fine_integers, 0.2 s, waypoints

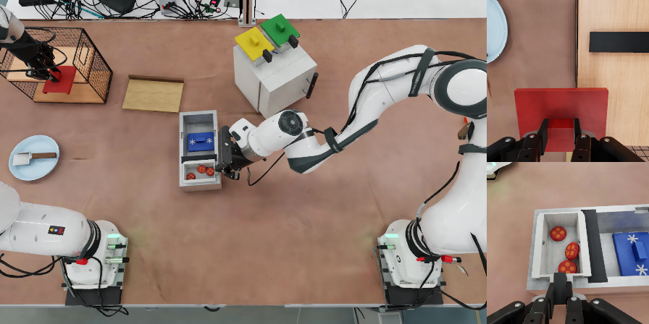R 234 101 106, -4 57 -82, 100 6 -1, 17. L 531 668 218, -3 -11 -99, 100 -4 -2, 32. Camera -90 27 1044, 34 0 -94, 0 -100 0
23368,10148,10610,-18137,-19217,-5545,1662,53062,66801,21806,22146,21382,-1429,3227

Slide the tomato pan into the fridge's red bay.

23455,10142,15047,-18070,-19263,-5642,16,47947,67031,22220,22204,21074,-1392,44
